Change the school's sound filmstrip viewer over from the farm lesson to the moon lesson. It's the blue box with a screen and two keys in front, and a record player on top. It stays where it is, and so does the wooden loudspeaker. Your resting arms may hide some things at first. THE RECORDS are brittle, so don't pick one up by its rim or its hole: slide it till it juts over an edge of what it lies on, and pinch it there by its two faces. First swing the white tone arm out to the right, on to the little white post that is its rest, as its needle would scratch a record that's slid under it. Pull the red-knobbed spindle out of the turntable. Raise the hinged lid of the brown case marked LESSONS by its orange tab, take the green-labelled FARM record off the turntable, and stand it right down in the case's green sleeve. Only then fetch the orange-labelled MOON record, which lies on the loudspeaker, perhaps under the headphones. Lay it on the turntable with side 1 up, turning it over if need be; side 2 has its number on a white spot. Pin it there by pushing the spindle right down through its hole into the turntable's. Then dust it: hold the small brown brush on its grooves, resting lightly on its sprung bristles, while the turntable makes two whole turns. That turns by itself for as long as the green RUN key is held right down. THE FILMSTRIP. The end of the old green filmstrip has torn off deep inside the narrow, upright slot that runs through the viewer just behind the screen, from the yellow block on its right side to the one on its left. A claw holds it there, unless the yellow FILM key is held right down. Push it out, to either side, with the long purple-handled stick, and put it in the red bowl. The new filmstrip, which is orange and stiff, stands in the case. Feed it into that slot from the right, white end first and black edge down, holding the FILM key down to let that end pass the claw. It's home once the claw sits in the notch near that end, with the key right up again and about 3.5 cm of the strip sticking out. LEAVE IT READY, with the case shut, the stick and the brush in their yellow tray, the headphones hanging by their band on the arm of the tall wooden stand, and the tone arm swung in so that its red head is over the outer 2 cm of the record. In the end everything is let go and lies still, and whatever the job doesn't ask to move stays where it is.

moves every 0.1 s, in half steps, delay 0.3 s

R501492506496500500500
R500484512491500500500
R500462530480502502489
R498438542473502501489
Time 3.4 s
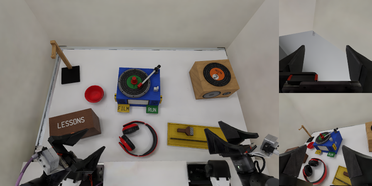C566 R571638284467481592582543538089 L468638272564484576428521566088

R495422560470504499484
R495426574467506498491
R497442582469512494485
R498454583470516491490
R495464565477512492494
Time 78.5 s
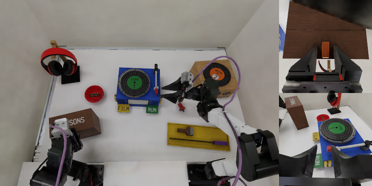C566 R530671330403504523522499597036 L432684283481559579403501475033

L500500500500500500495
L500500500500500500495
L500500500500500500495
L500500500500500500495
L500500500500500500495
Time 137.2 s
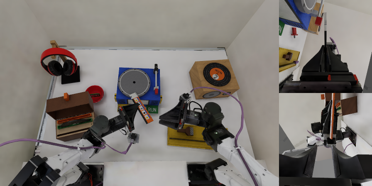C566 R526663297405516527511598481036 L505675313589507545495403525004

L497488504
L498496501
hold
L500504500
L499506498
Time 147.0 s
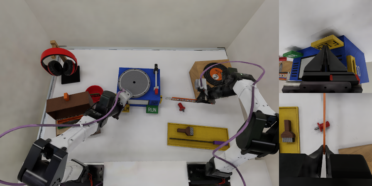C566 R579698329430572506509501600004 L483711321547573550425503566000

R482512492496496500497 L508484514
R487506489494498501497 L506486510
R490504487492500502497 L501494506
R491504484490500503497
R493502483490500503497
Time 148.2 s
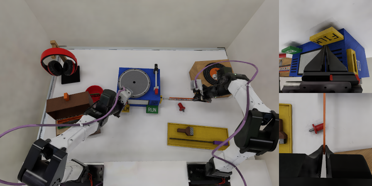C566 R577701332432573506504495600004 L484708323548571552425501567000

R498496497
hold
hold
hold
hold
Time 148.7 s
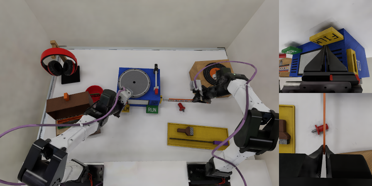C566 R576702330432573504504499600004 L484708324548571552426501567000

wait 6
R499496503
R499496503
R499494503
R499494503
R499492503
R499492503 L499506498
R499494503 L501510497
R499492503 L499520498
R499494503 L500528500
R497494504 L501532502
R495494503 L503528505
R495494503 L504518507
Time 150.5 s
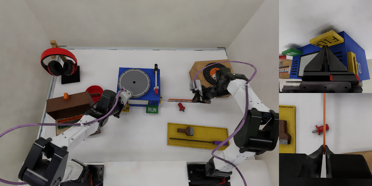C566 R576702330432573503504499600004 L484710323547572551426502567000

R490494503 L501518502
R487494505 L499518498
R490494506 L497518495
R488494507 L496518493
R486494508505500502497 L495518491
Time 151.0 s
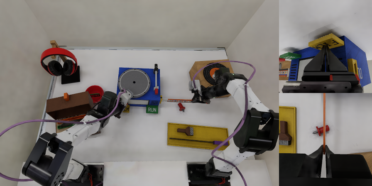C566 R575702329432573502504500600004 L485714324548570553426501567000

R484494509507500501497 L494518490
R483496507507500501497 L495518487495500503500
R483498507505498502497 L496516489495500503500
R487500505 L495516487495500503500
R495502503 L493514488493500504500
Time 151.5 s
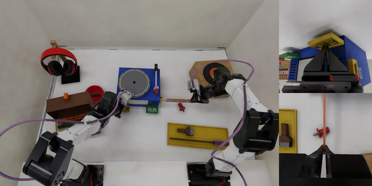C566 R573701330432573502504501600004 L485714325549569554426500567000

L493514488493500504500
L493514488493500504500
L493514488493500504500
L493514488493500504500
L493514488493500504500
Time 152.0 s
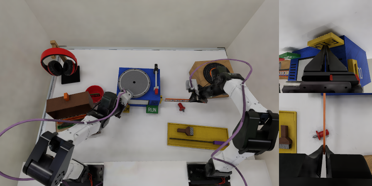C566 R571701330432573502503500600004 L485714325549569554426500567000

L494514490493500504500
L495512491495500503500
L495512491
L495512491495500503500
L495512491495500503500
L495510491
L495512491
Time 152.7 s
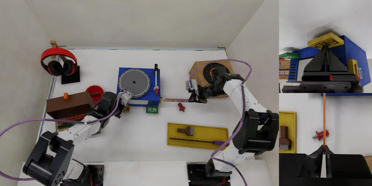C566 R571701330431572503503500600004 L485714325549569554426500567000

L495512491495500503500
L495512491
L495512491495500503500
L495512491
R496500500500500500507 L495512491495500503500
R489500501 L495512491
R473500501 L495512491495500503500
R460500502 L495512491495500503500
R449500503 L495512491
R446498505 L495512491495500503500
R445500503 L495512491
R443500504 L495512491495500503500
R445502503 L495512491
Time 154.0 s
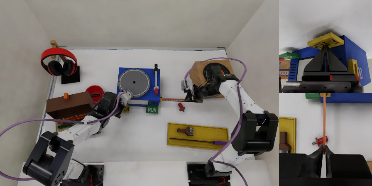C566 R565701331431572503502498600004 L485714325549569554426500567000

R445502503 L495512491
R446502502 L495512491495500503500
R452502504 L495512491495500503500
R465502503 L495512491
R471502505 L495510491
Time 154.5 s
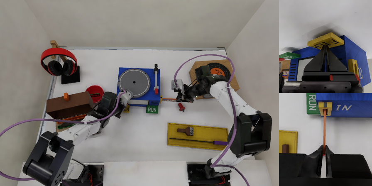C566 R553701331430572502502499600004 L485714325549569554426500567000

R472502504 L495512491
R472502504 L495512491
R477502504 L495512491495500503500
R477502504 L495512491
R475502505 L495512491495500503500
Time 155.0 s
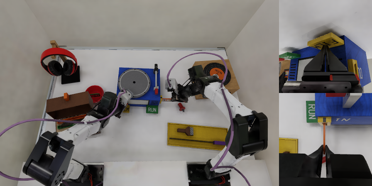C566 R547701331431572503503500600004 L485714325549569554426500567000

R472502504 L495512491495500503500
R475502505 L495512491
R478502505 L495512491495500503500
R480502504 L495512491495500503500
R482502505 L495510491
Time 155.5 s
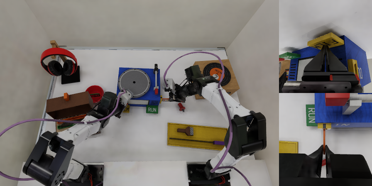C566 R544701331432573503504499600004 L485714325549569554426500567000

R482502505 L495512491
R484502504 L495512491
R484502504 L495512491
R484502504 L495512491495500503500
R487502505 L495512491
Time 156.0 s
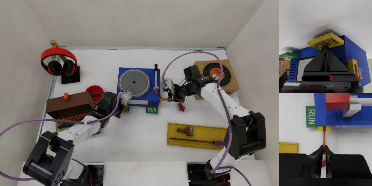C566 R543701331432573503505500600004 L485714325549569554426500567000

R489502504 L495510491
R493500504 L495512491495500503500
R497500504 L495512491495500503500
L495512491
R504500503 L495512491
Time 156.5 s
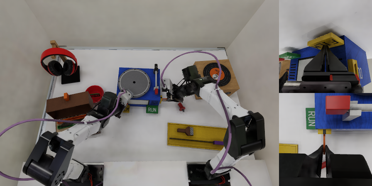C566 R541701331432573504504499600004 L485714325549569554426500567000

R506500503 L495512491495500503500
R508500502 L495512491495500503500
R508500502 L495512491
R505500502 L495510491
R504500500 L495512491495500503500
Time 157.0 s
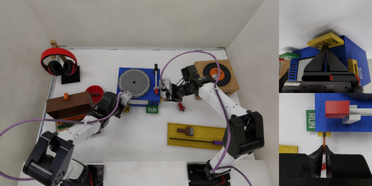C566 R540701331431572503503499600004 L485714325549569554426500567000

R504500500 L495512491
L495512491495500503500
L495508491495500503500
L495504491495500503500
L495492491495500503500
L495482491495500503500
L495472491495500503500
L496462493
L499460498
L503456505
L505454513507500496500
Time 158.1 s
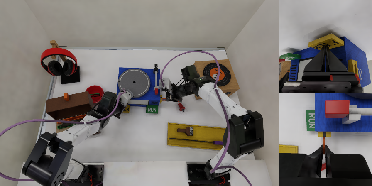C566 R540701331431573503503500600004 L484714323548571552426501567000

R498500501 L508454518509500495500
R497500499 L510454522510500494500
R491500500 L513454523512500493500
R487500501 L514452524514500492500
R482500501 L514452524514500492500
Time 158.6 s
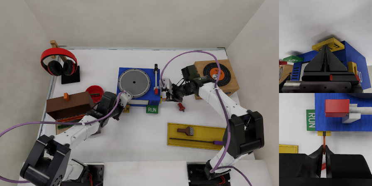C566 R541701331431573503503500600004 L483714320546575547426503567000

R481500503 L512456525514500492500
R479500503 L512462525512500493500
R479500503 L514462529514500492500
R479500503 L515466526514500492500
R479500503 L513474520512500493500
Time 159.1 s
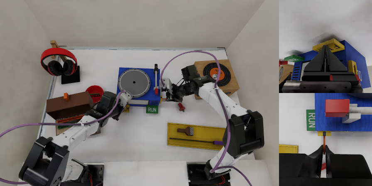C566 R541701331431573502503500600004 L483713320545576547426503567000

R479500503 L510484513509500495500
R479500503 L506492510505500497500
R481500503 L504496507
R484498504 L502498503
R490498503
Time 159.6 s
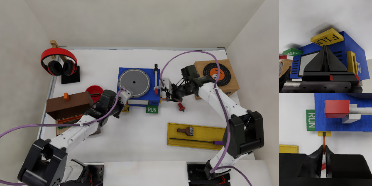C566 R540701331432573503504500600004 L484709323547572551426501567000

R495500503
R495500503
R495500503
R495500503
R495500503
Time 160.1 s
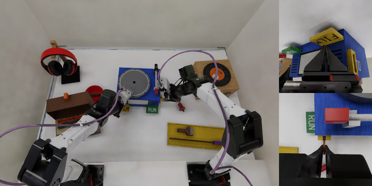C566 R539701331432574503504500600004 L484708323548571552426501567000

R495500503 L499504498
R495500503 L499504498
R497500502
R497500502
R497500502
R497500504
R499500503
R505498502
R510498501
R517498502
R522498502
R523498501
R521498500
R520500498
R521500497
R521500497
R521500497
R520500498
R519500497
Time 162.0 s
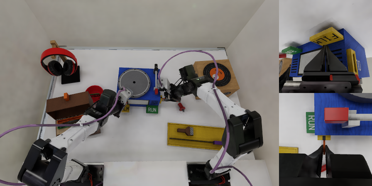C566 R539701331432573503504500600004 L484708323548571552426501567000

R516500496
R513500495
R513500495
R513500495
R513502495
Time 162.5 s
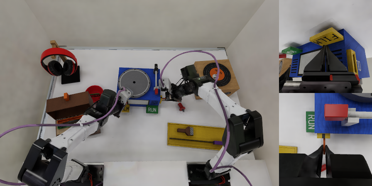C566 R539701332430571502502499600004 L484708323548571552426501567000

R513502495500504496500
R511502496500504496500
R512500498500504496500
R512500500501504493500
R512500500501504493500
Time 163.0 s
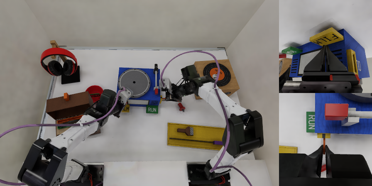C566 R539701331429571502502499600004 L484708323548571552426501567000

R510500501501502493500
R509500500500502496500
R509500500
R509500500
R510500501501504493500
R510500501499504494500
R510500501501502493500
R509500500
R507500501500502496490 L498490497
R506500499 L495480496
R504500500 L490452487
R503500501501502493497 L486422483
R501500502501502493497 L483390491503498498500
R500500500502502495497 L480374502503496498500
R498500501500502496514 L468384520498488501500
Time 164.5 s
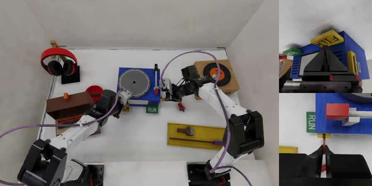C566 R539701331429570502502498600004 L483708322547573550426502567000

R498500501500502496513 L456404531490482506500
R504496500500502496512 L444420543484476509500
R501490502 L437434551481472511500
R513478502 L425452551475466512500
R525468504503498501500 L414460548473462513500
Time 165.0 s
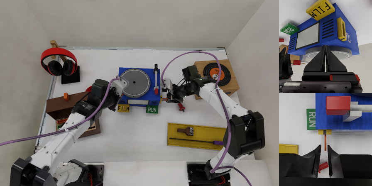C566 R542701331431573503504500600016 L481685327546570555422501563000

R536454532504506500500 L398472543469456515500
R540442560505516497500 L384482539465452515500
R545438598506532494500 L370504529459446516500
R553450619500546491500 L360522520452444517500
R563468630491558489507 L367538496453442515500
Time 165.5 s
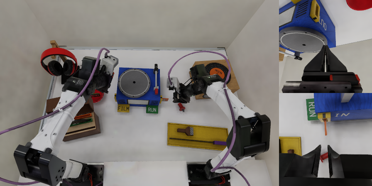C566 R551697331434575505510502599016 L468675341531577555411502546000

R569486633485568490507 L379542480456444511500
R579490626484574493508 L396538462463446507500
R583484621488578495500 L408526462471446505500
R592478616492582498506 L417520466477448504500
R595476614496586500500 L422518470481448503500
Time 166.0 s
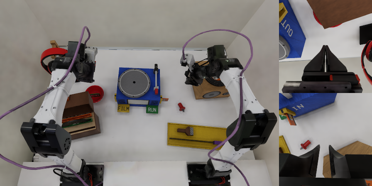C566 R567684354445578529542496591023 L445680348509591541401504514000

R604480605497588504506 L436514476483458503500
R611482601499590507500 L450508480488466502500
R611488589503590510505 L470500483490478503500
R608492584507588512500 L482494487495486503500
R577514565506570510500 L487490489496492505500
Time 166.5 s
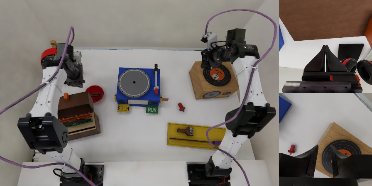C566 R590674373469580552582495558031 L431686344499595530401504485000

R547526561506552510500 L488490491496494505500
R511544553504530507500 L488490491496494505500
R491550558507514505500 L488490491496494505500
R483554560508506502500 L489492492497496504500
R480558559510502501500 L492496493
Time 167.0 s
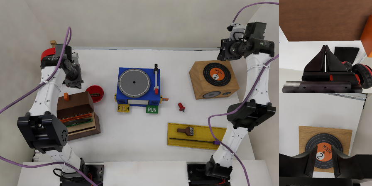C566 R612671381493579561599498514035 L430687343498596528402504480000

R478542560513500499500 L494500494
R477532558516498500500 L496500497
R476510557518498499500
R476500555518496499500
R474494551518496499500
